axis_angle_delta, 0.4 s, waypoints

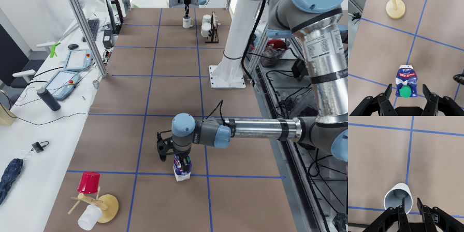R 302 -818 102, 0 -1 -100, 8 -100 1, 38. L 364 788 209, 0 0 -100, 27 -96 0, 87. Camera 382 1106 1008, 2 -58 -82, -100 -2 -1

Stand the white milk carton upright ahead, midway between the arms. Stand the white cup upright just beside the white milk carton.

right position: 0.1 0.0 -2.7; rotation: -0.03 -0.69 0.73 0.1; gripper: 3.8
left position: -0.2 0.1 -2.7; rotation: 0.60 0.19 -0.78 0.1
